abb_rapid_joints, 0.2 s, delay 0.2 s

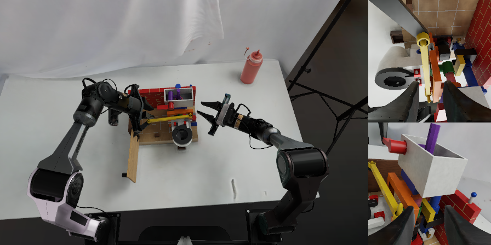R joints 7 108 -50 -66 -63 18, 398 -84 196, 49 86 -15, 86 -44 26, 31. L joints -12 102 -88 -32 67 -96, 370 109 225, 15 -52 -84, 99 8 13, 24. Camera -7 -10 940, 42 0 -91, -3 -100 -1
T_ROB_R: MoveAbsJ [7.0,108.3,-50.1,-65.8,-63.2,17.7], vmax, fine, tool0;
T_ROB_R: g_MoveTo 31.4;
T_ROB_L: MoveAbsJ [-11.9,102.0,-87.6,-31.9,67.2,-96.2], vmax, fine, tool0;
T_ROB_L: g_MoveTo 24.3;

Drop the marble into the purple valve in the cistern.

T_ROB_R: MoveAbsJ [5.0,115.2,-66.4,-76.7,-59.7,40.4], vmax, fine, tool0;
T_ROB_R: g_MoveTo 30.2;
T_ROB_L: MoveAbsJ [-12.8,98.0,-86.7,-33.0,62.5,-88.3], vmax, fine, tool0;
T_ROB_L: g_MoveTo 0.0;
